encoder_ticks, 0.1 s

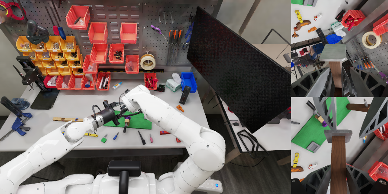R joints 72 -69 -31 -95 44 17 69, 443 -17 344, 55 9 -83, 62 62 48, 22. L joints -108 -49 91 -139 75 11 7, 411 42 337, 70 -67 -26, 69 54 48, 33. Camera -81 -61 1046, 62 -2 -78, 0 -100 3
2868,1261,1690,972,2545,2244,2832,22,816,1488,3080,468,2904,2175,2128,33

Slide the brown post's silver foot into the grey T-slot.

2879,1295,1660,921,2484,2197,2816,0,738,1495,3139,453,2908,2165,2166,33
